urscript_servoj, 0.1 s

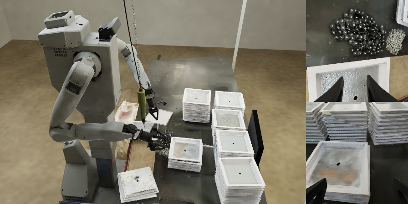R joints 30 -4 -2 125 -5 -25 0, 451 -240 209, 94 1 -34, 1 -100 -1, 89. L joints 22 62 -68 -122 110 12 -38, 377 116 112, 35 -43 -83, 1 -89 46, 31. Camera 506 -1479 1349, -8 82 -56, 100 10 0
servoj([0.5215, -0.0734, -0.0289, 2.1884, -0.0917, -0.4450, -0.0030]) # right
rq_move(3) # right
servoj([0.3837, 1.0795, -1.1837, -2.1235, 1.9189, 0.2017, -0.6696]) # left
rq_move(167) # left

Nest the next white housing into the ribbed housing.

servoj([0.5184, -0.0734, -0.0291, 2.1911, -0.0921, -0.4509, -0.0033]) # right
servoj([0.4301, 1.0036, -1.1761, -2.0852, 1.9519, 0.2487, -0.7195]) # left
rq_move(163) # left
